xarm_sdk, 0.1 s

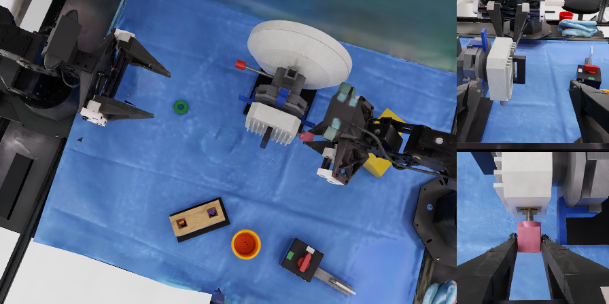R 36 -89 167, 5 64 -76, 100 -7 0, 17. L -5 189 283, -1 -99 -10, -100 1 1, 69. Camera -185 8 911, 19 6 -98, 31 -95 0
right.set_servo_cartesian([36.4, -88.9, 167.3, -179.9, -40.2, 85.7])
right.set_gripper_position(207)
left.set_servo_cartesian([-4.5, 188.5, 283.1, 172.4, -84.1, -82.8])
left.set_gripper_position(847)

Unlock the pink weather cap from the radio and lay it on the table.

right.set_servo_cartesian([28.2, -105.7, 172.9, -177.4, -39.6, 82.8])
right.set_gripper_position(0)
left.set_servo_cartesian([-4.5, 188.4, 283.2, 171.6, -84.1, -82.0])
